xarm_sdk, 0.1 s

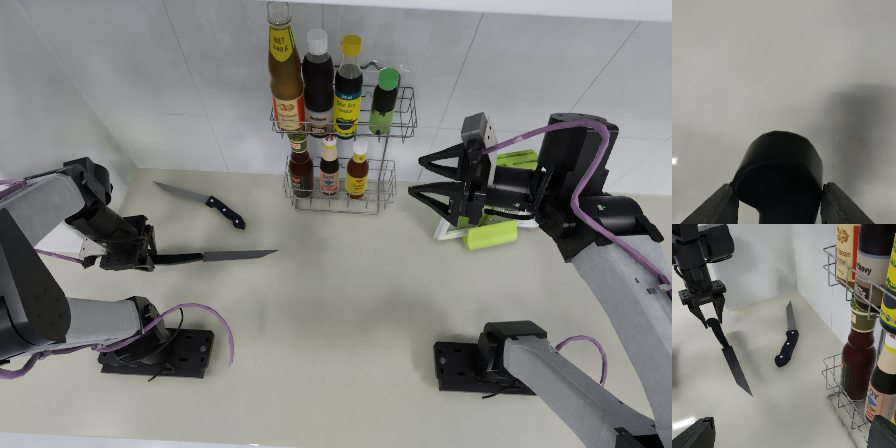R 212 -137 319, 30 93 -23, 94 -33 -8, 59. L 164 366 66, 1 -11 -99, 99 15 -1, 31. Camera -110 -12 716, 51 0 -86, 4 -100 3
right.set_servo_cartesian([211.9, -136.7, 318.7, -159.9, -75.8, 51.4])
right.set_gripper_position(561)
left.set_servo_cartesian([163.8, 366.4, 65.7, -179.7, 6.3, 98.5])
left.set_gripper_position(298)

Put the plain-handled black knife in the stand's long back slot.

right.set_servo_cartesian([209.5, -135.2, 324.0, -160.7, -77.8, 52.6])
right.set_gripper_position(572)
left.set_servo_cartesian([163.7, 366.2, 65.5, -179.7, 6.3, 98.5])
left.set_gripper_position(0)
